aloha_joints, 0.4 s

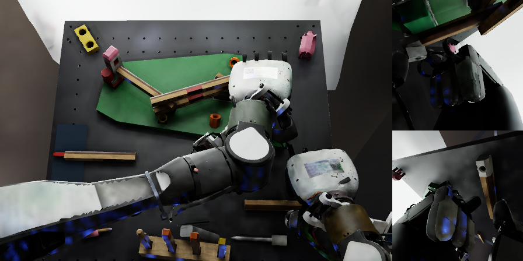R joints -43 -51 33 -104 -46 62, 352 -164 28, 3 64 -77, -100 7 3, 22, tips 41 94 65, 43 47 71, 23 74 2, 36 73 -13, 47 71 -29. L joints 15 -109 86 76 56 -42, 491 -156 69, 4 -64 -76, 99 13 -6, 22, tips 35 -95 76, 32 -45 78, 25 -73 17, 41 -70 5, 56 -67 -8. Camera 153 -24 854, 38 1 -93, -4 -100 -3
[0.253, -1.908, 1.496, 1.330, 0.977, -0.730, 0.23, 0.035, -0.095, 0.076, 0.032, -0.045, 0.078, 0.025, -0.073, 0.017, 0.041, -0.070, 0.005, 0.056, -0.067, -0.008, -0.750, -0.896, 0.569, -1.817, -0.809, 1.086, 0.23, 0.041, 0.094, 0.065, 0.043, 0.047, 0.071, 0.023, 0.074, 0.002, 0.036, 0.073, -0.013, 0.047, 0.071, -0.029]

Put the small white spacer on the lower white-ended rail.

[0.254, -1.908, 1.496, 1.331, 0.975, -0.732, 0.14, 0.035, -0.096, 0.076, 0.032, -0.045, 0.078, 0.025, -0.073, 0.017, 0.041, -0.070, 0.005, 0.056, -0.067, -0.008, -0.803, -0.970, 0.614, -1.865, -0.843, 1.137, 0.29, 0.041, 0.093, 0.065, 0.042, 0.047, 0.070, 0.023, 0.074, 0.002, 0.036, 0.073, -0.013, 0.047, 0.071, -0.029]
